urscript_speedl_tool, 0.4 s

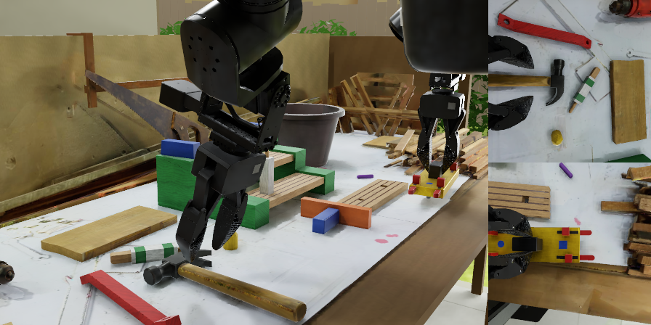R 415 289 1147, 1 100 4, 87 1 -50, 24. L -56 298 715, -27 94 21, 62 0 79, 49. Camera 351, 0 23 97, 100 0 0

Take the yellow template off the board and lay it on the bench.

speedl(in_tool([-0.001, -0.003, 0.013, -0.01, 0.00, 0.00]), a=5) # right
rq_move(230) # right
speedl(in_tool([0.000, 0.000, 0.000, 0.00, 0.00, 0.00]), a=5) # left
rq_move(118) # left
